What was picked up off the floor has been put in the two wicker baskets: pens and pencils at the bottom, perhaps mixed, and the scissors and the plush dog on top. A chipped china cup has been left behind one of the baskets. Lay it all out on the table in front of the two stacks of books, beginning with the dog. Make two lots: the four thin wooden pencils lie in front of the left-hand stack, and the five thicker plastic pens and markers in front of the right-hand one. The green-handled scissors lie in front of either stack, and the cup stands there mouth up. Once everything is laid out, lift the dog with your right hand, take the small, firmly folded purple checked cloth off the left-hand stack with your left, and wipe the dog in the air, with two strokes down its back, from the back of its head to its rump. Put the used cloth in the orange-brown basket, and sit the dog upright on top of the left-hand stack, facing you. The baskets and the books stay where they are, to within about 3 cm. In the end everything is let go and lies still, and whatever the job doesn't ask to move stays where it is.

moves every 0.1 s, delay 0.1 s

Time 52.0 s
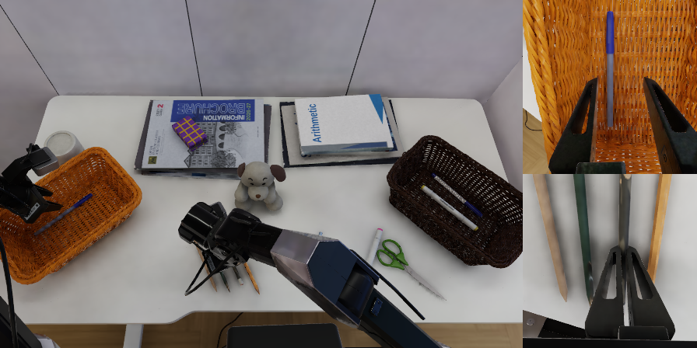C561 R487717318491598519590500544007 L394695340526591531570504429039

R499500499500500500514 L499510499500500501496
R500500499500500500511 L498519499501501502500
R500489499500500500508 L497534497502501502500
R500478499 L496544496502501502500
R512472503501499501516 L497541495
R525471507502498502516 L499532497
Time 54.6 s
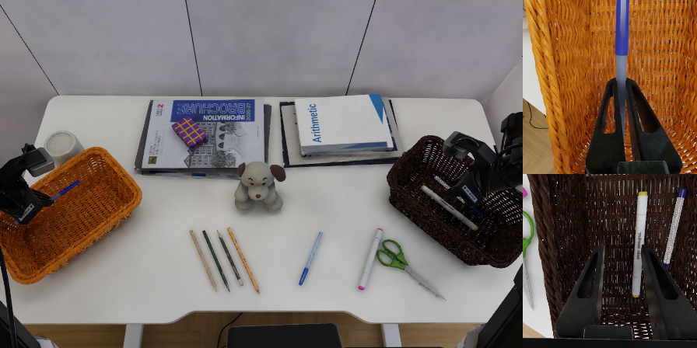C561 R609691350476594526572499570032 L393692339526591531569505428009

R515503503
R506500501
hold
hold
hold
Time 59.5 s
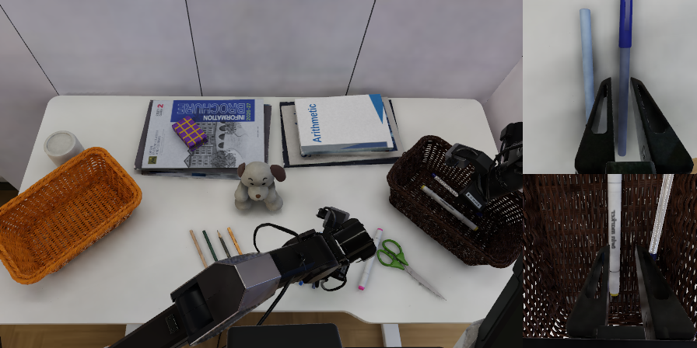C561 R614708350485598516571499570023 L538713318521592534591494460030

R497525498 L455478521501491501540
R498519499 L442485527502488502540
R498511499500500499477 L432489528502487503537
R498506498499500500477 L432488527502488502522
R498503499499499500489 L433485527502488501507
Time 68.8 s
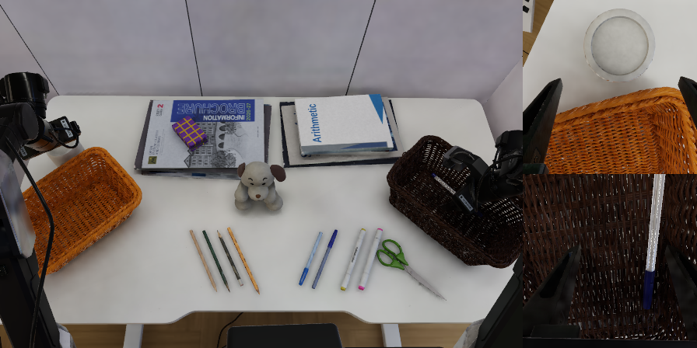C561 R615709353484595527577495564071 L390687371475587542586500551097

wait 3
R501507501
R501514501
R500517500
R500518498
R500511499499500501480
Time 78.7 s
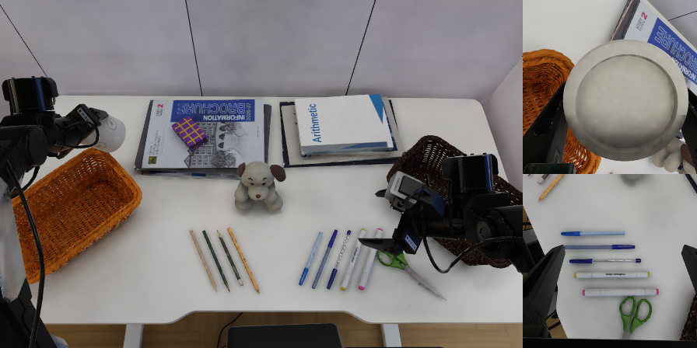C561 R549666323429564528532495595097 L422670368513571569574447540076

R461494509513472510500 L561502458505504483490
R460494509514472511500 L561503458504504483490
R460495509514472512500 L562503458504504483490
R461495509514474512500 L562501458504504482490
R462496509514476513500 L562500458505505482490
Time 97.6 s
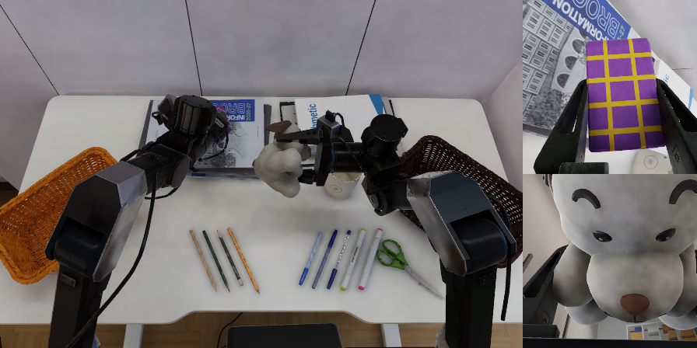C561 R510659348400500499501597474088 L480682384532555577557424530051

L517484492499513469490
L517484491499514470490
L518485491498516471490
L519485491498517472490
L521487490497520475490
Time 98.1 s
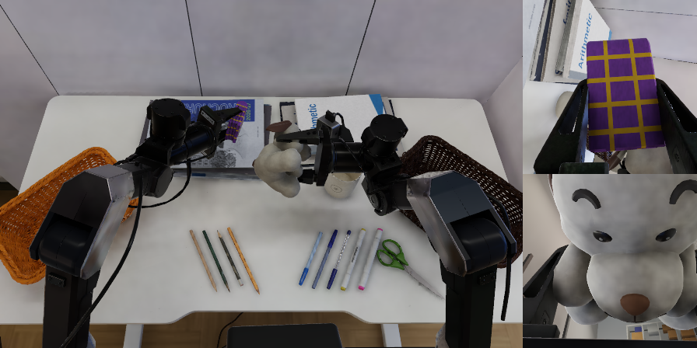C561 R510659348400500499501597474088 L492672379575525561514403522051

L524489489496524477490
L531488484497519484490
L536486478500513489490
L535487476501508494490
L529490479502504498490
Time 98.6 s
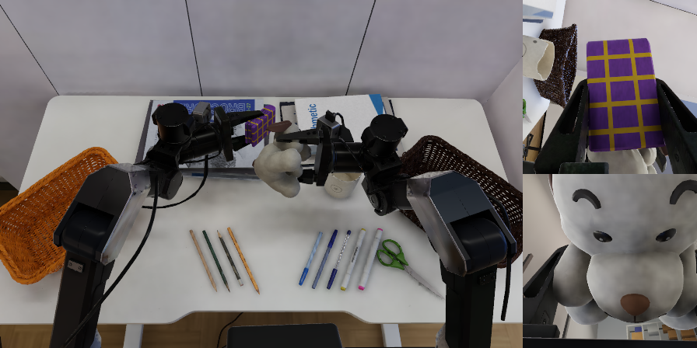C561 R510659348400500498501597474088 L508667371593505536495403525051

L517495486
L512494489
L510495491
L510494490
L508494490
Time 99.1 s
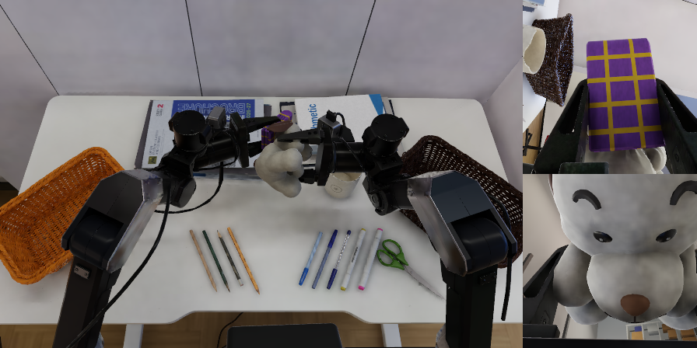C561 R511659348400500498501597474088 L512667369592505539495403526051

L507494489501503499490
L504494486501501500490
L502493483501498501490
L500491480502496502490
L499490479502496502490
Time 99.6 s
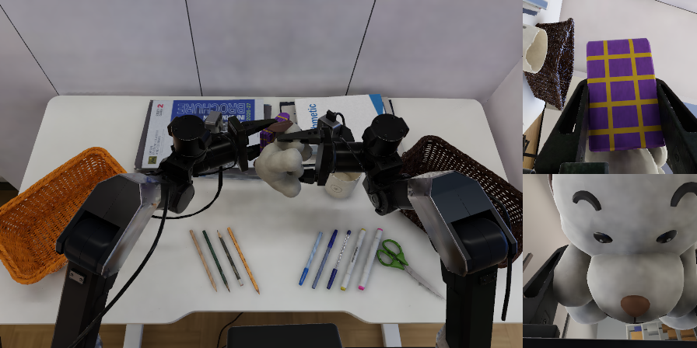C561 R511659348400500498501597475088 L510666366589508545495404527051

L499489477502496502490
L499489477502496502490
L498488476502497501490
R501501502 L498488476502498501490
R502501502 L500487475503500500490
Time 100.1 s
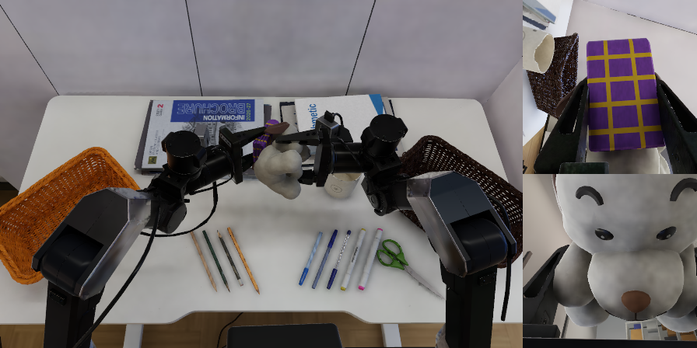C561 R510659347400500498501597475088 L505665359581512558496404527051

R502502502 L501487475503501500490
R501502501 L501488475502501500490
L501488475502501500490
L501488475502500500490
L501489476502498501490
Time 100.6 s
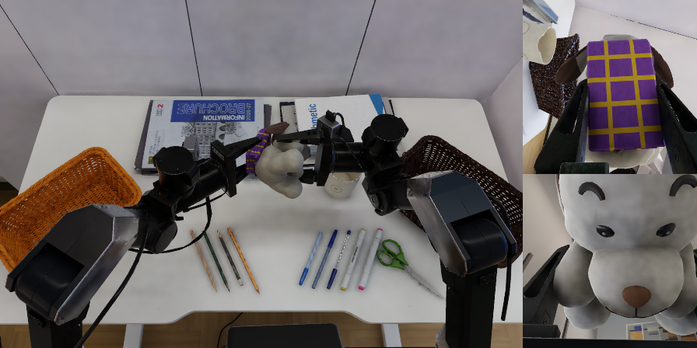C561 R510659348400500498501597474088 L502662352577514562496404526051

L502489477502497501490
L502490478502497501490
L503491480502496502490
L504492481501496502490
L506493483501498501490
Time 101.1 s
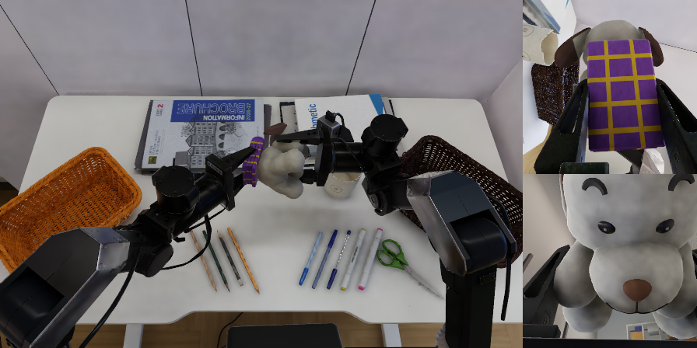C561 R510659348400500498501597474087 L499660346567516572497403525051

L506494485501499501490
L499494484501493503490
L491493482500487504490
R500499498 L488497496500499501490
R500498498 L486502513501511497490
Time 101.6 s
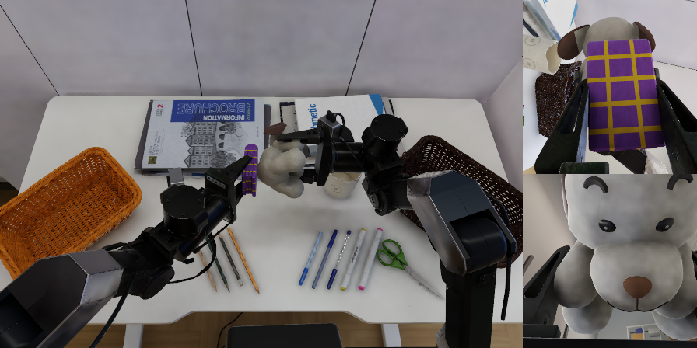C561 R511659348400501499501597474087 L498657340560518578498403524051

R500498499 L489511539501513496490
L498518551500513496490
L512518557500515495490
L518516557501516495490
L519512546501515495490
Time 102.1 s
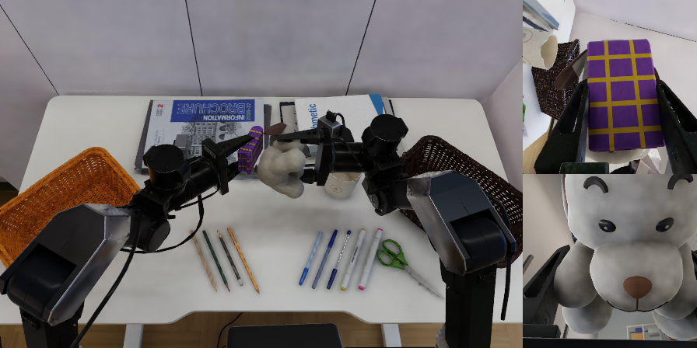C561 R511659348400501499501597474087 L501664362583511555497403524051

L516511535500512496490
L508505519500507498490
L501500509
L498497503
L498498501
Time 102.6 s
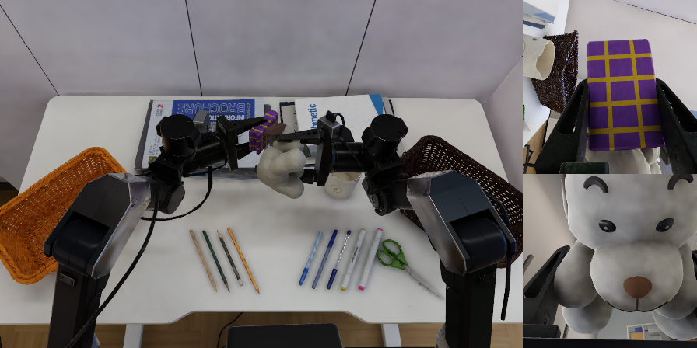C561 R511659348400501499501597474087 L505667368588509547496403525051

L498498501
L498499501
L498499501
hold
hold
hold
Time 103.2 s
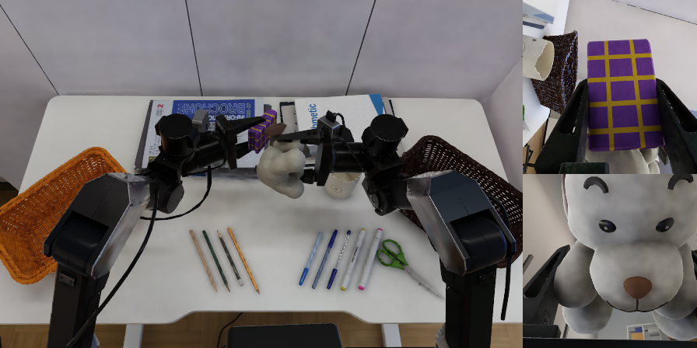C561 R511659348400501499501597474087 L504667369587509548496403526051

hold
L504500495498497500490
L509500491496495500490
L514498487497497500490
L517498487
L512499492
L511499493
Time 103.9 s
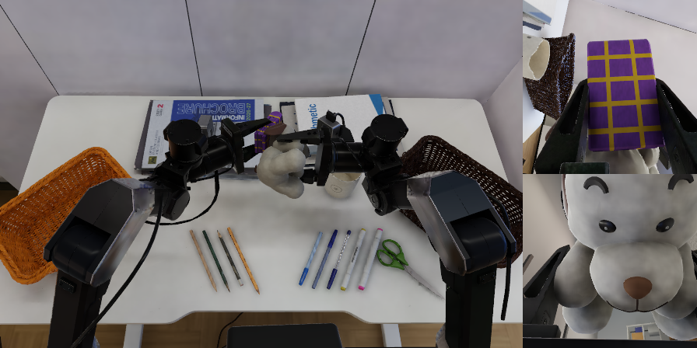C561 R511659348400501499501597474087 L507666367584510553494404528051

L509500492
L508500491
L505498487499500501490
L503497484499497502490
L502495480500495502490
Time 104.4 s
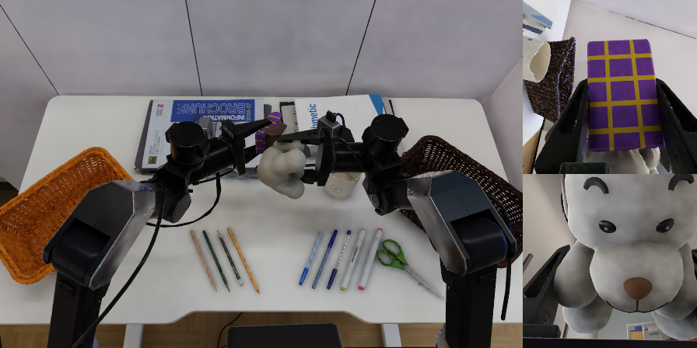C561 R511659348400501498501597474087 L507666366582512557494404529051

L501494478500495503490
L501493477500495503490
L501492477501495502490
L501493476501496502490
L501493476500497502490
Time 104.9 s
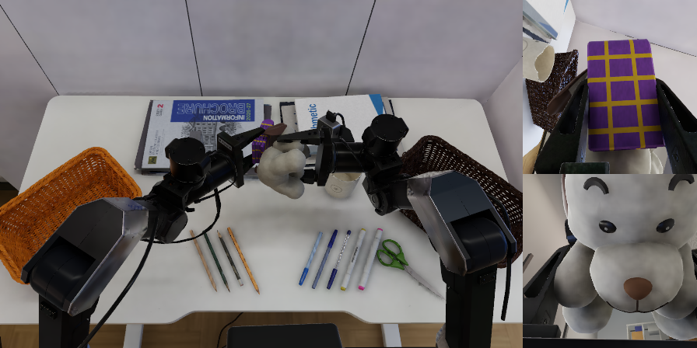C561 R511659348400500498501597474087 L503664359572516568495404528051

L502492476500498501490
L502492475501499501490
L502492475501500501490
L503491475501500500490
L504491476500499501490
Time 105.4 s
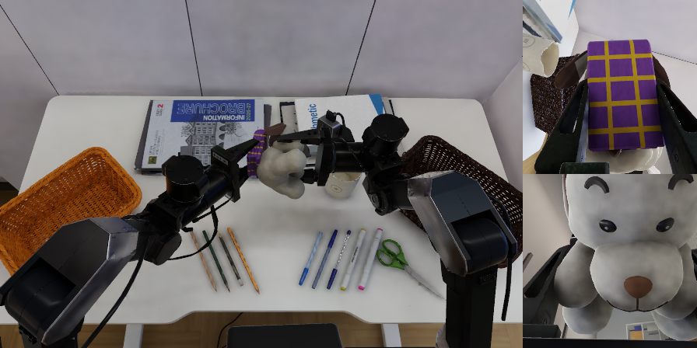C561 R511659348400500498501597474087 L501661351566518573496404528050

L504492476500498501490
L505493477500497502490
L506493477500496502490
L507494478500496502490
L507495479500496502490
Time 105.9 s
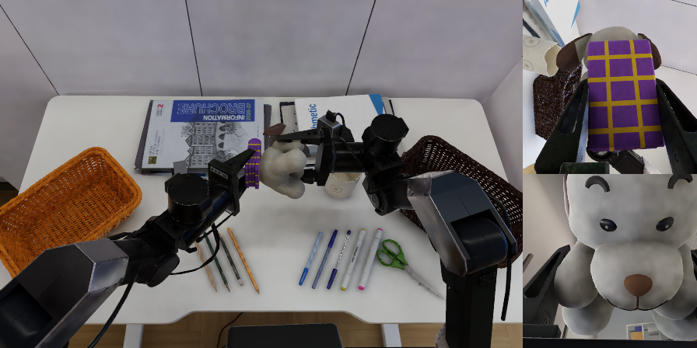C561 R511659348400500498501597474087 L499659344555521580496404528050

L508496482500497501490
L509496484500499501490
L503496481500494503490
L496494477500488505490
L488493481500492503490
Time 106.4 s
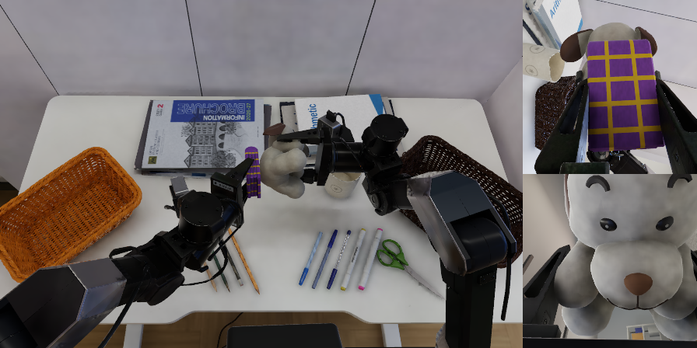C561 R511659348400501499501597474087 L498658337541524588498404528050

R500499498 L481495488
L483499496
L492501499
hold
hold
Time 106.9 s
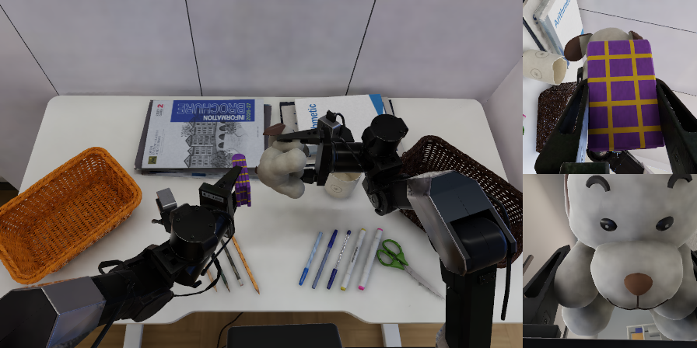C561 R511659348400501499501597474087 L493656334541525588499404527050

hold
L492504500500503507490
L485506501500505514490
L471509504501506522490
L463511505502509528490
R496503506505505499490 L456513506502511530490
R492506511510509497490 L453513506502512530490
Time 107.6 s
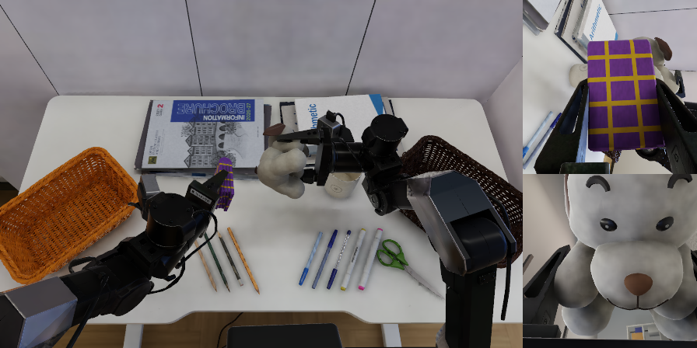C561 R510660350400501503500598480087 L479662335542542581547414521050

R487511517516514494490 L450514507503514529490
R483513521521518491490 L449515507503515528490
R481514522522518489490 L445516508503516526490
R480515522521517487490 L443518507502518524490
R480514523521517485490 L439517509502519522490
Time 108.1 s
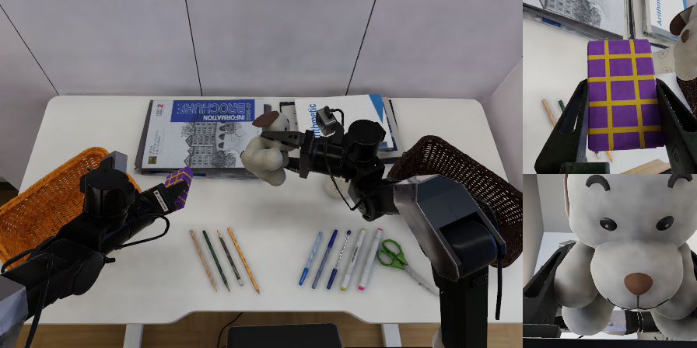C561 R503666360406509534514598514087 L458670336543558569583444495050

R480515523521517484490 L438518510502521521490
R479514522520516482490 L436521511502522520490
R480514522519516481490 L434522510503522519490
R479513522519515481490 L431523511506521516490
R479513522518515480490 L430523511509521513490
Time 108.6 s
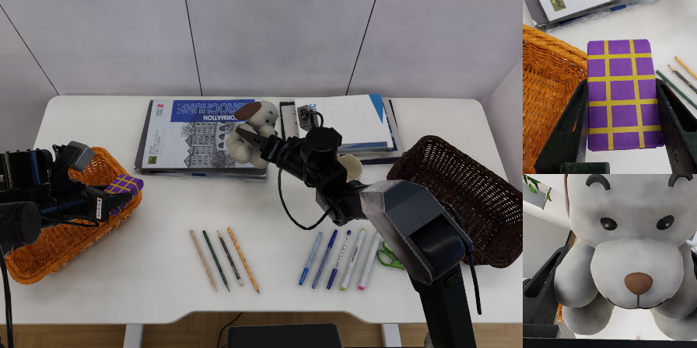C561 R494673372427517566552576538087 L429678338548569554584480450050

R479515523517515478490 L432529510512519507490
R479514522516515478490 L436533509514518501490
R479513522515514477490 L454548505508510499490
R479513522514514476490 L472560503503503498490
R480512523513514476490 L492555499
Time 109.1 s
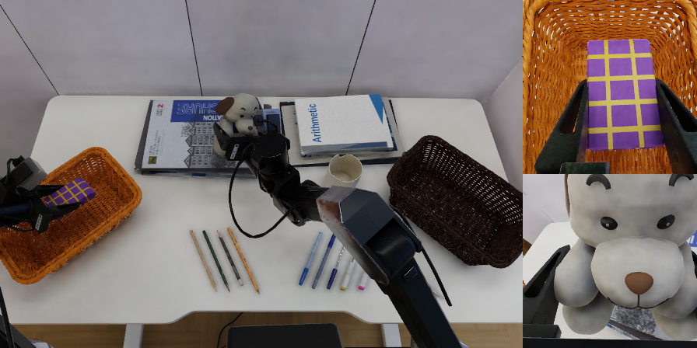C561 R485680384456518588587534536087 L403696341557562554568501427050

R481513522512514476490 L499547497
R484510517508511481490 L501531498
R487507512505508487490 L501520498
R494502507503504494490 L501510499
R498496503 L500504499
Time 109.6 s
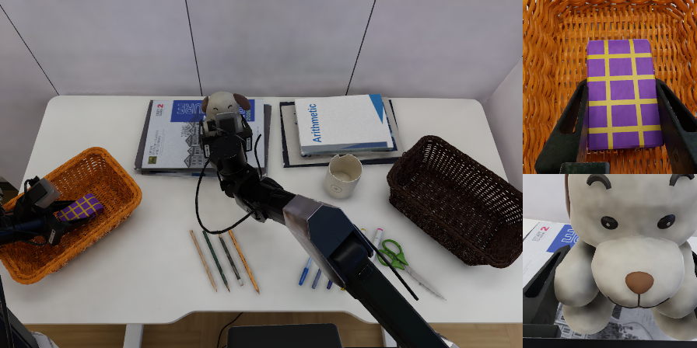C561 R479686391477515596597502523087 L403710341558562553568499427050

R501495501
R501495501
R501496501
R501496501
R502497501
R501497501
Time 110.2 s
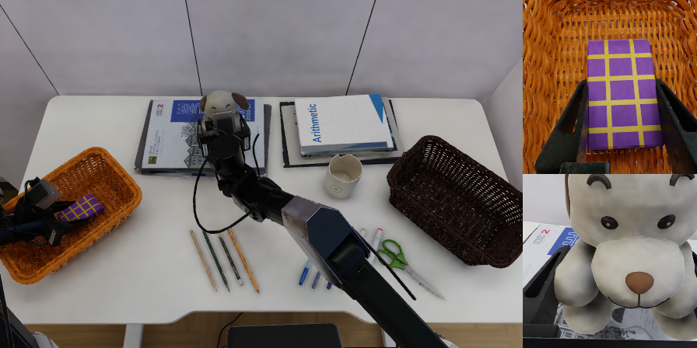C561 R479685391477515596597502523087 L403710341558562553568499427050

R501499500
hold
hold
hold
hold
R500509500 L500500500500500500514
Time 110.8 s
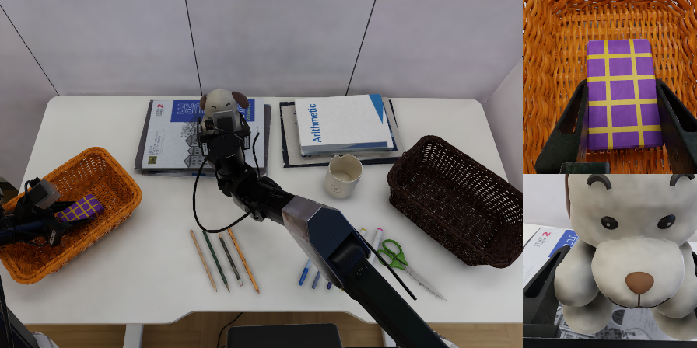C561 R479685391477514596597503523087 L403710341558562553568499427051

R500517500498500500490 L500500500500500500513
R500524499 L500498500500500500516
R500527499497499499490 L500497500500500500507
R500523499 L500488500
R500518499 L500479500
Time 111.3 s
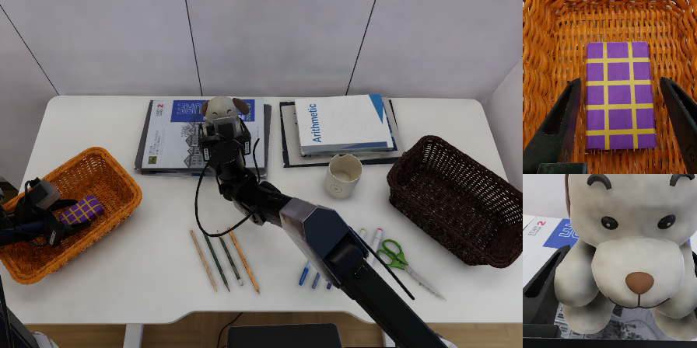C561 R479693390477516596597502523087 L404710340559562552568497427067

R500509500 L499459502
R499504500 L499445502
R499502500 L499440503
R500503500 L499441503
R500503500 L499456502
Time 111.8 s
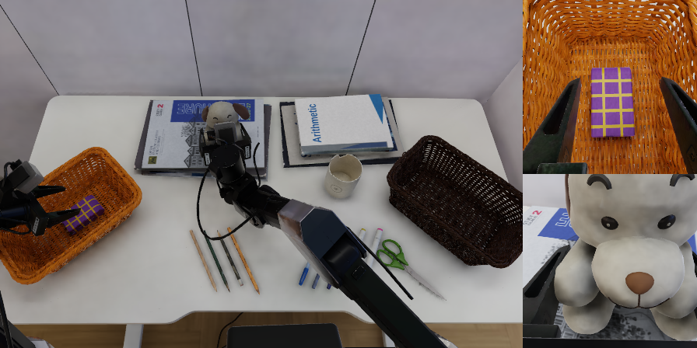C561 R479695390477517596597502523087 L403688340559562552568497427067

R499502500 L499468502
L500484501
L500494501
L501498500
hold
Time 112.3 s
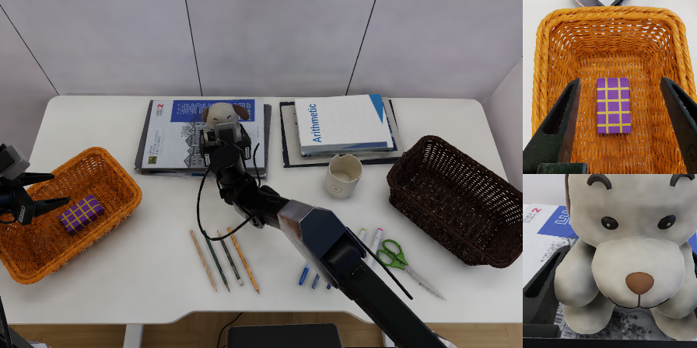C561 R479696390477517596597502523087 L403680341558562553568498427067

hold
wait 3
R500500500500500500514
R500499500500500500507
R501500500500500500509
R500499500
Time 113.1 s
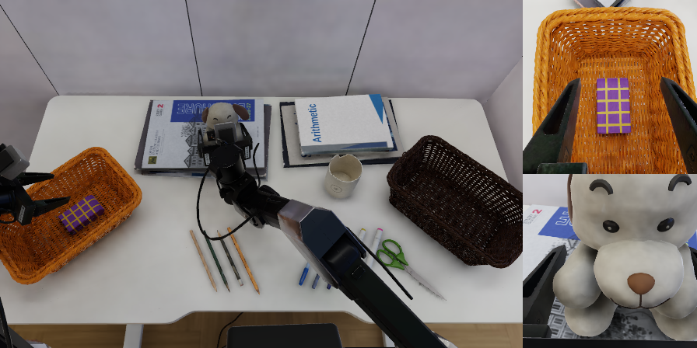C561 R479695390476517596597502523095 L403680340558562553568499427067

R500493500
R500488500
R502482493
R503479487
R506475473
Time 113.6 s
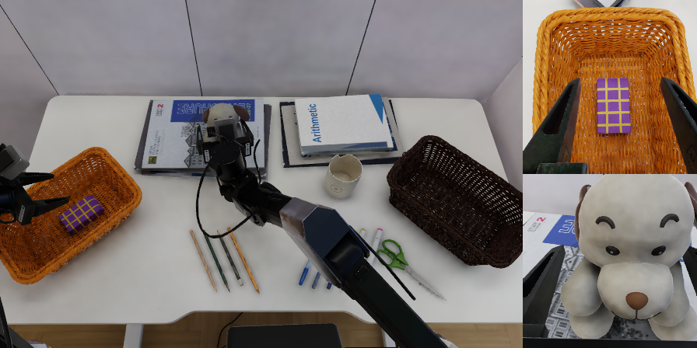C561 R480689389476516596597503523097 L403679340558562553568499427067

R506472461
R506473454
R507476454
R506488464
R504495474
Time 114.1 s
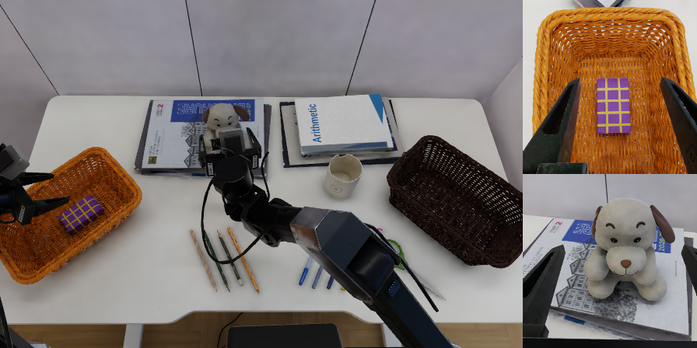C561 R484676371476515596597504524097 L403679340558562553568499427067

R502501487
R501503494
R500503498
R500502499
R500502499
